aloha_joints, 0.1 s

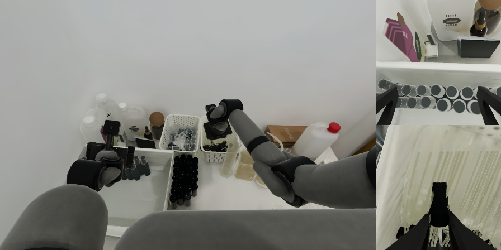R joints -16 -3 -16 -73 19 70 14, 575 -66 77, 31 6 -95, 23 -97 1, 20. L joints 35 32 17 -149 23 60 9, 433 294 176, 74 15 -66, 1 -98 -21, 89. Torso joints 709. Base. Camera 63 57 696, 69 -2 -73, -1 -100 1
[0.614, 0.565, 0.295, -2.605, 0.394, 1.051, 0.154, 0.99, -0.282, -0.060, -0.283, -1.277, 0.333, 1.215, 0.247, 0.23, 0.709, 0.000, 0.000, 0.000]

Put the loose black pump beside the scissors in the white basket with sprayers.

[0.614, 0.565, 0.295, -2.605, 0.394, 1.051, 0.154, 0.99, -0.282, -0.060, -0.282, -1.277, 0.333, 1.215, 0.247, 0.21, 0.709, 0.000, 0.000, 0.000]
